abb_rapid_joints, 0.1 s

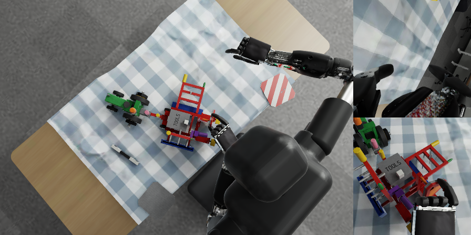R joints -18 -82 14 -104 26 8 -16, 394 -286 142, 66 33 -68, 53 44 72, 50, tips 15 12 147, -2 86 141, -2 40 81, -17 39 79, -33 39 78. L joints -19 -4 -55 -111 -143 35 -28, 258 -49 138, 84 -20 -50, 38 -43 82, 61, tips 8 8 147, 22 92 138, 14 40 79, 28 40 75, 44 41 72. Camera 292 112 1104, 7 -7 -99, -70 -72 0
T_ROB_R: MoveAbsJ [-17.5,-81.6,14.4,-103.8,25.9,7.7,-16.1], vmax, fine, tool0;
T_ROB_R: g_MoveTo 50.3;
T_ROB_R: Set_thumb [15.4,12.1,146.5];
T_ROB_R: Set_index [-1.8,86.0,140.8];
T_ROB_R: Set_middle [-2.1,39.9,81.3];
T_ROB_R: Set_ring [-16.7,38.9,79.2];
T_ROB_R: Set_little [-33.1,39.3,78.4];
T_ROB_L: MoveAbsJ [-18.9,-4.3,-54.5,-110.5,-143.3,35.1,-27.6], vmax, fine, tool0;
T_ROB_L: g_MoveTo 60.7;
T_ROB_L: Set_thumb [7.8,7.7,147.1];
T_ROB_L: Set_index [22.3,91.9,137.9];
T_ROB_L: Set_middle [13.7,40.4,79.0];
T_ROB_L: Set_ring [28.0,39.8,75.2];
T_ROB_L: Set_little [44.2,40.5,72.0];

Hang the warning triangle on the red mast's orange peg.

T_ROB_R: g_MoveTo 47.9;
T_ROB_R: Set_thumb [15.3,11.7,146.5];
T_ROB_R: Set_index [-1.8,86.2,140.8];
T_ROB_L: MoveAbsJ [-18.8,-4.2,-54.2,-110.2,-142.7,35.3,-27.0], vmax, fine, tool0;
T_ROB_L: g_MoveTo 45.8;
T_ROB_L: Set_thumb [7.8,7.3,147.1];
